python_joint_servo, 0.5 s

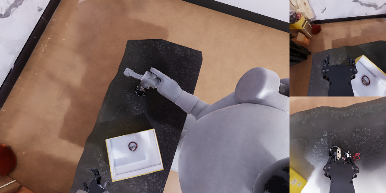R joints 4 -11 16 -83 -26 67 14, 402 -262 73, 28 -5 -96, -17 -99 0, 34. L joints 15 27 -4 -105 -21 36 -9, 458 324 228, 80 -11 -59, -15 -99 -2, 69. Camera 287 -37 1021, 6 -17 -98, -94 -35 0
right.servo_j([0.068, -0.189, 0.284, -1.451, -0.449, 1.174, 0.242])
right.gripper.move(0.034)
left.servo_j([0.270, 0.480, -0.075, -1.831, -0.363, 0.633, -0.161])
left.gripper.move(0.069)

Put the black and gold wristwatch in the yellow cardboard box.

right.servo_j([0.064, -0.170, 0.269, -1.338, -0.322, 1.080, 0.128])
right.gripper.move(0.036)
